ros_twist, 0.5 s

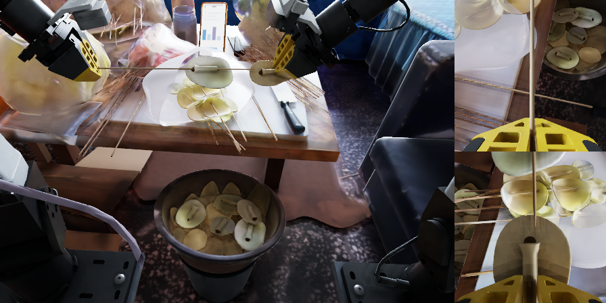R 341 -68 562, 10 67 -73, 95 16 28, 8. L 286 249 564, 11 -56 -82, -98 -19 0, 1. Camera -138 19 798, 73 1 -69, 3 -100 3

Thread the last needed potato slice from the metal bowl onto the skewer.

right_twist: {linear: {x: -0.001, y: 0.001, z: 0.000}, angular: {x: 0.00, y: -0.01, z: 0.00}}
right_gripper: {position: 0.000}
left_twist: {linear: {x: 0.000, y: 0.000, z: 0.000}, angular: {x: 0.00, y: 0.00, z: 0.00}}
left_gripper: {position: 0.000}
